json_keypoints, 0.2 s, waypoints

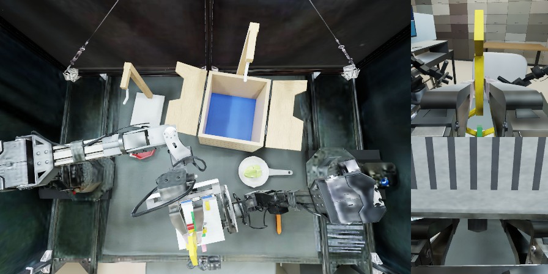R -132 32 148, -24 96 16, 97 24 -1, 50. L -129 31 410, -97 -22 -2, -22 98 0, 9. Camera -1 1 881, 17 2 -98, 0 -100 -2
{"right": {"points": [-103.7, -83.1, 129.2, -165.8, 23.6, 148.2, -98.2, 40.3, 147.8]}, "left": {"points": [-12.1, 58.0, 412.9, -132.3, 45.8, 410.0, -125.8, 17.1, 409.9]}}

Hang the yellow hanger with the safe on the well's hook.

{"right": {"points": [-98.5, -107.9, 127.2, -160.6, -1.2, 146.5, -92.9, 15.5, 146.0]}, "left": {"points": [-12.3, 59.2, 416.9, -131.5, 42.2, 414.7, -127.1, 22.7, 415.0]}}
